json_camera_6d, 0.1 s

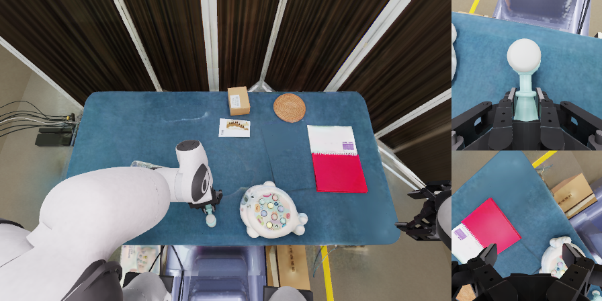R 461 153 518, -2 31 95, -59 77 -26, 85. L -67 228 805, 13 74 65, -97 22 -5, 25. Camera 867, 1 -34 -94
{"right": {"position": [0.461, 0.153, 0.518], "rotation": [0.809, 0.563, -0.170, -0.588, 0.765, -0.263], "gripper": 0.085}, "left": {"position": [-0.067, 0.228, 0.805], "rotation": [0.181, 0.631, -0.754, -0.975, 0.217, -0.052], "gripper": 0.025}}

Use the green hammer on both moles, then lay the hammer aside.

{"right": {"position": [0.461, 0.153, 0.518], "rotation": [0.809, 0.563, -0.169, -0.588, 0.765, -0.263], "gripper": 0.085}, "left": {"position": [-0.064, 0.229, 0.810], "rotation": [0.177, 0.631, -0.755, -0.975, 0.220, -0.044], "gripper": 0.047}}
